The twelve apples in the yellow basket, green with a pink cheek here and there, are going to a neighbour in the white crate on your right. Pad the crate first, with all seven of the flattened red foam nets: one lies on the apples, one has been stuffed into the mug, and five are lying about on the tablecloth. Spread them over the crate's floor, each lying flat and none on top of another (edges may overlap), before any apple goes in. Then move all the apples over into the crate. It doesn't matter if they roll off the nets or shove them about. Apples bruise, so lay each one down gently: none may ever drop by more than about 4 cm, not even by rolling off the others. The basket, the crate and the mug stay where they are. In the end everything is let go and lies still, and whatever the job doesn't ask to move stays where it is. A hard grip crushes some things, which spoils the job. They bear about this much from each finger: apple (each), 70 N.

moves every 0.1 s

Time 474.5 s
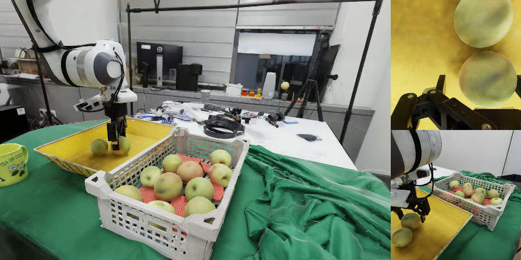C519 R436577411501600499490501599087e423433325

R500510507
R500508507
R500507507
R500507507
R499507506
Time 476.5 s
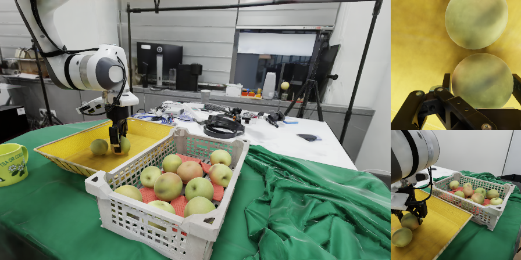C519 R436579413500600500490500599073e424436327

R500499498500500500460
R500499497500500500460
R500499497500500500460
R500499497500500500460
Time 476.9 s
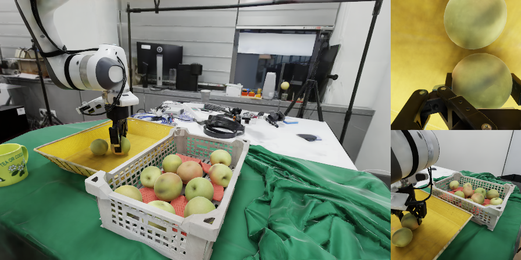C519 R436579413500600500490500599070e424436327

R500499497
R500499498
R500499498
hold
R500487500
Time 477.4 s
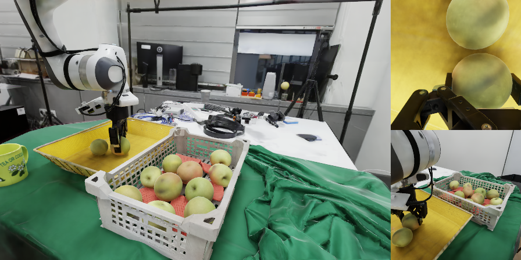C519 R436579412500600500490500599070e424435326

R500474500
R508458498500493500490
R516446494499487500490
R527443489499480500490
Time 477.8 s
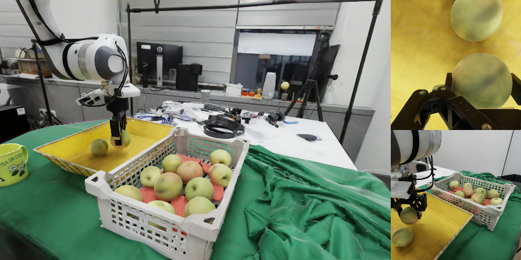C519 R438570412499600501482499598070e425430322

R535445485499477499490
R541453481499474499490
R542459480498473498490
R543468480498474498490
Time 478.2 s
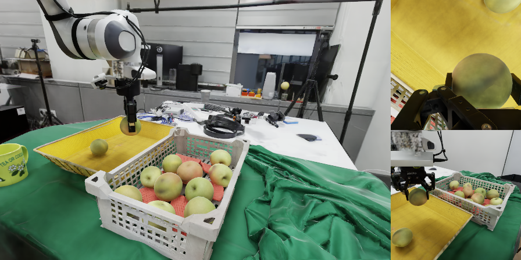C519 R450557408498600501458498591070e430422313

R543474481498475498490
R534481485499480498490
R535485485499481498490
R537488485499481498490
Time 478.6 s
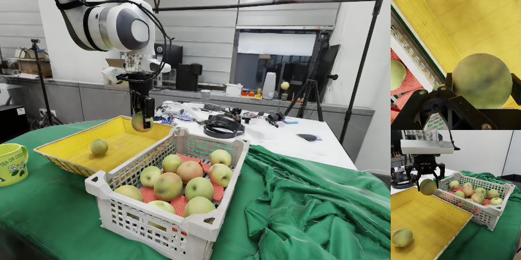C519 R461552403498600501440498580070e434419308

R535489487498482498490
R539491486498482498490
R542493486498482498490
R542494486499482498490
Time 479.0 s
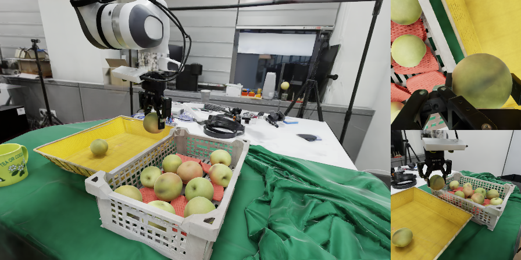C519 R472551398498600501427498568070e438418306

R544496485499482498490
R545498485499481498490
R543499487499482498490
R544503488499481498490
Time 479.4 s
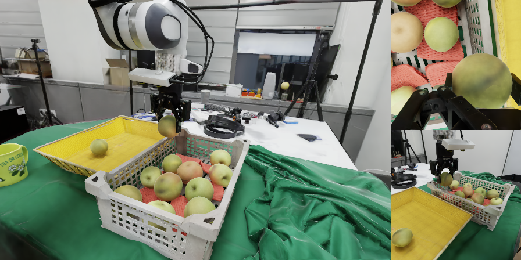C519 R485551392498600501416498554070e442418304

R545507489499480498490
R539509492499482498490
R540515493499480498490
R542521495499479498490
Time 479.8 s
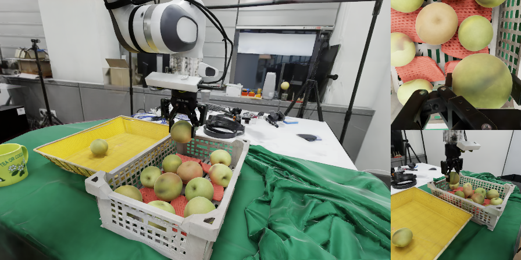C519 R495553386497600500407498537070e447419303

R536519500500482497490
R538525502500481497490
R537527505500480497490
R533525507500483497490
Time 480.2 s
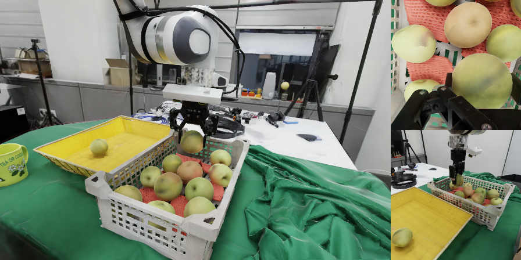C519 R503559381497600499402498519070e452421305

R530525507501487497490
R525524507501491497490
R521521508500493498490
R518518508500495498490
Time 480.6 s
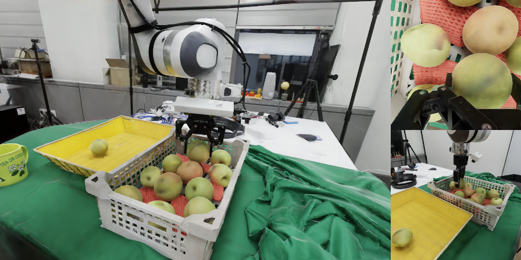C519 R507566379497600499401497510070e456425306

R517516509500497497490
R516514509501498497490
R515513508500499497490
R514514506
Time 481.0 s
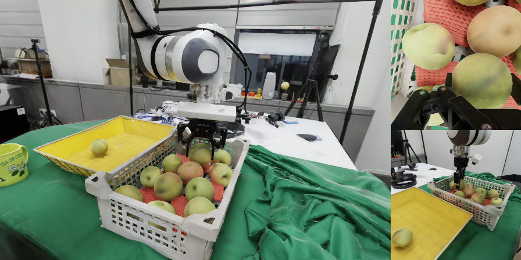C519 R508568379498600500400498509070e457426307

R513515506
R511518506
R511518506
R511518505
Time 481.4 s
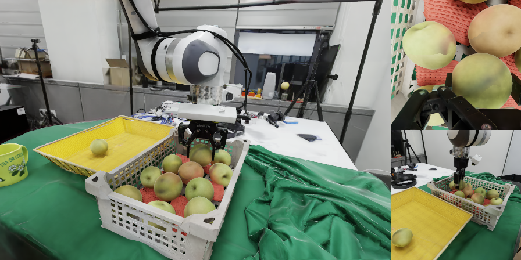C519 R509569380498600501400498509070e457426308

R510516504
R510515504
R510514503
R510514503
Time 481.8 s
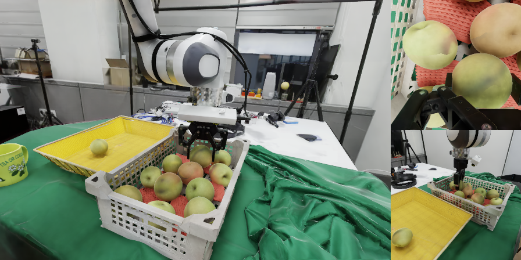C519 R509570380499600500400499508070e458427308

R509512503
R507508503
R504503503
R502498503
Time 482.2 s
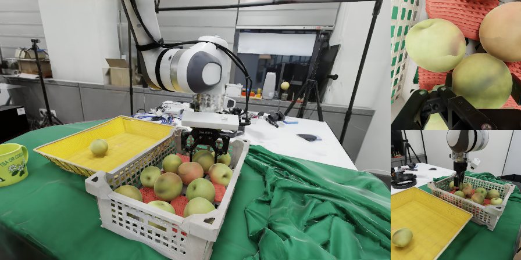C519 R511574380499600499400499507070e460430310

R501495502
R501495502
R501495502
R500495502
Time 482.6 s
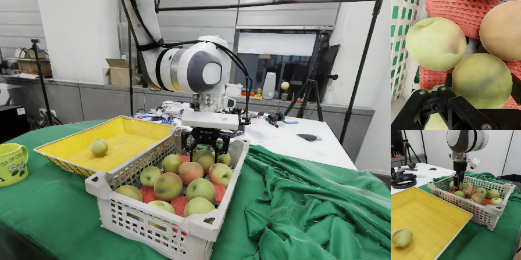C519 R511574381500600499400500508070e460430310

R500496501
R499497500
R499497499
R498498499
R498498499
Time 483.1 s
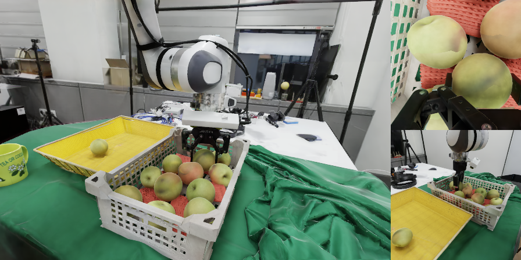C519 R512573381500600500400500508070e460430310

R498498499500500500514
R498498499500500500511
R498498499500500500511
R498498499500500500506
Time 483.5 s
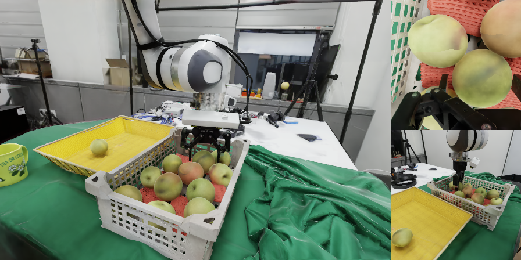C519 R512573381500600500400500508081e460430310

R498499498
R497500497
R497501497
R497501497
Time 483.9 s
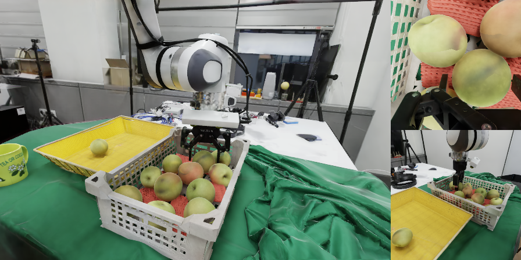C519 R512573381500600500400500508081e460430310

R498500498
hold
hold
R500488500
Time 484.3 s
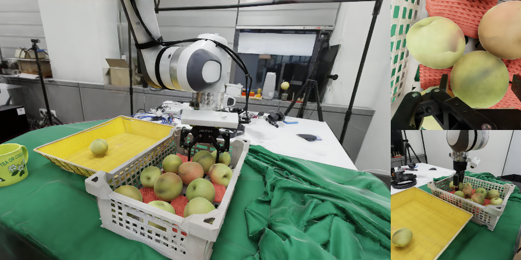C519 R511572381500600500400500508081e459429309

R501477500
R488462503
R476451506
R463457509
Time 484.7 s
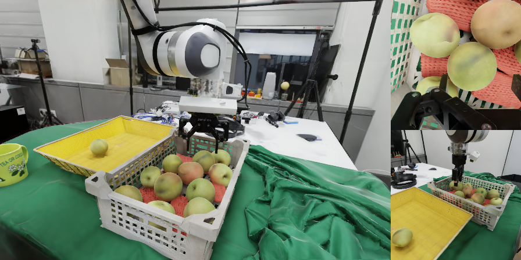C519 R509563383500600500400500508081e456425307

R454468510
R451479510
R451489509
R454494509
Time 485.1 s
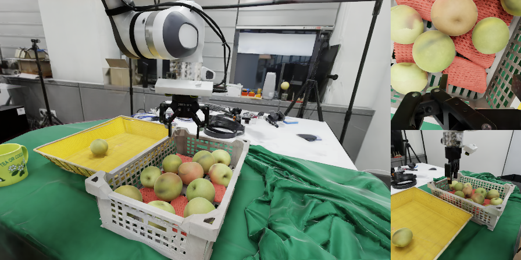C519 R494555387500600500400500508081e448419304

R455496510
R456497511
R456498512
R456498513
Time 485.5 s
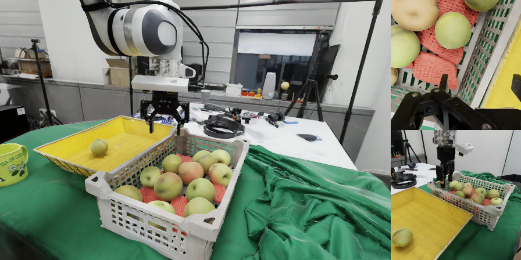C519 R479555390499600499400500508081e443418304

R457499513
R457499514
R457499515
R457499515
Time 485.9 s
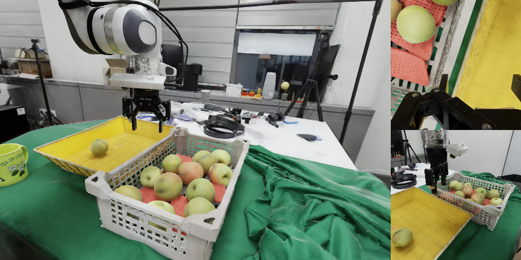C519 R465554394499600499400500508081e439417304

R457499516
R457500516
R457501516
R457501517
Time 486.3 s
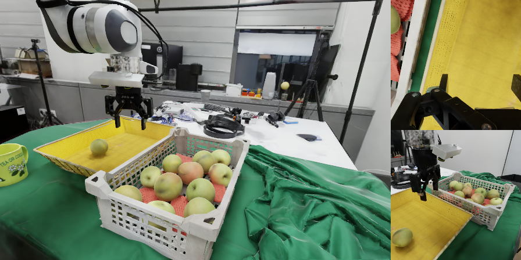C519 R450554397500600499400500508081e435417306

R458502518
R458505519
R458508521
R458511523
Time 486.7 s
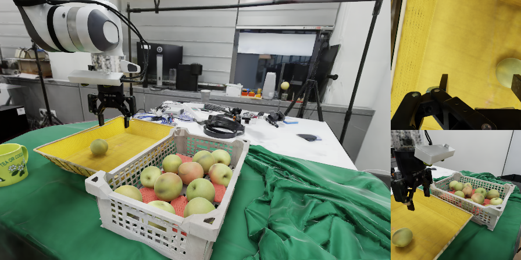C519 R436554400500600499400500508081e431417307

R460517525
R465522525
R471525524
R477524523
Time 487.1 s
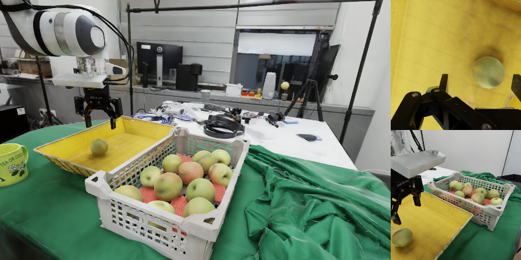C519 R425558402501600498400501508081e427419310

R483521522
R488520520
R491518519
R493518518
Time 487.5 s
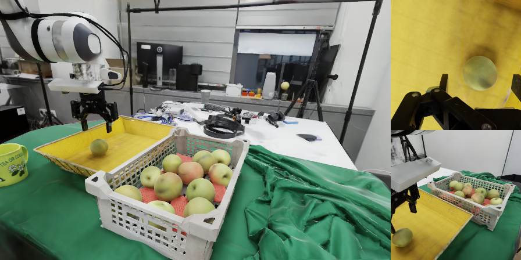C519 R421561404500600498400501508081e426422313

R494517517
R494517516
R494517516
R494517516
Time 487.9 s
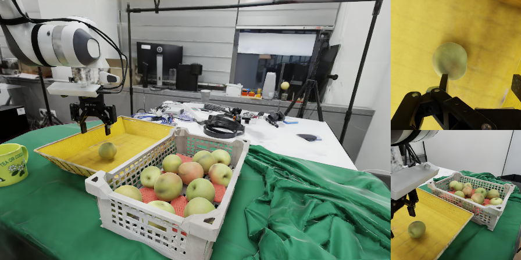C519 R419564405500600498400501508081e426423315

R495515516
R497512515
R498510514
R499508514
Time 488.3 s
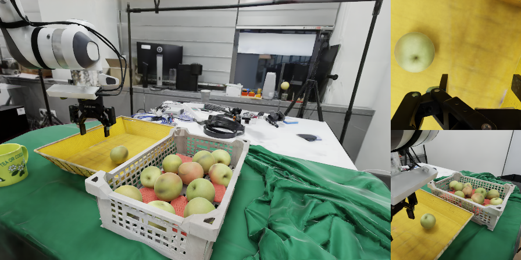C519 R418565405500600498400500508081e426424316

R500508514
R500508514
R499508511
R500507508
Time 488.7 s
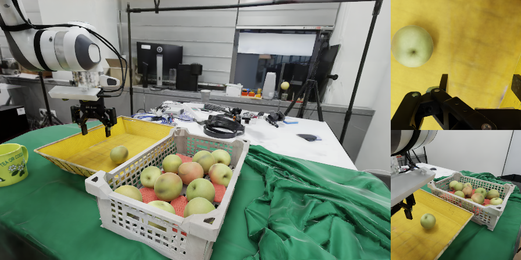C519 R418567408500600499400500508081e426426318

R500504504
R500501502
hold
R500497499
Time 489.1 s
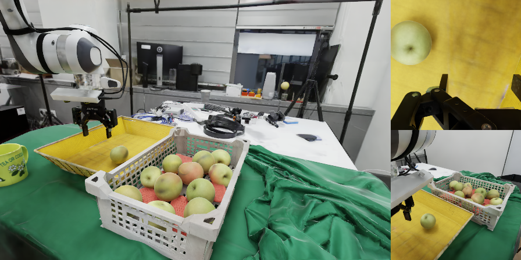C519 R418568409500600500400500508081e426427319

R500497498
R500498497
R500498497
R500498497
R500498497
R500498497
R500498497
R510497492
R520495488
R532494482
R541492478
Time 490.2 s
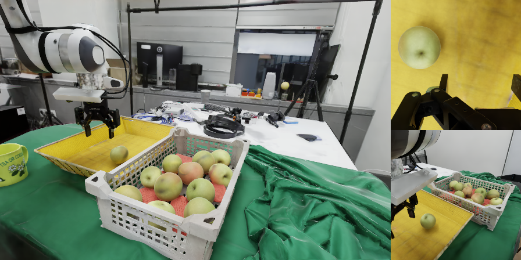C519 R423567406500600499400501510081e428426318

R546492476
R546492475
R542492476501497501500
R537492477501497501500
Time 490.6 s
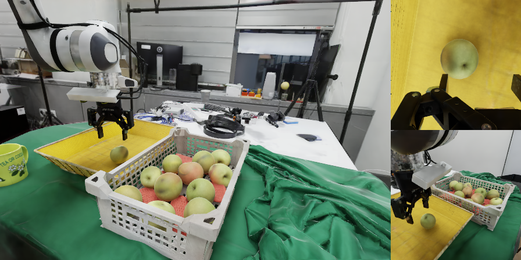C519 R436566400501600499400501510081e432423314

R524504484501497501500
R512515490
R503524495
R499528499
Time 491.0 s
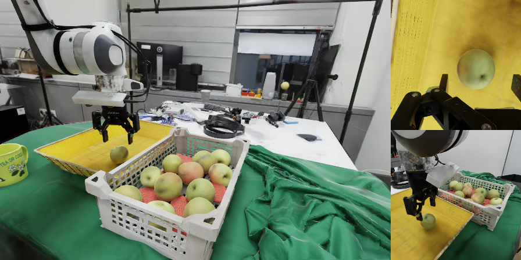C519 R441567396501600499400501509081e434422312

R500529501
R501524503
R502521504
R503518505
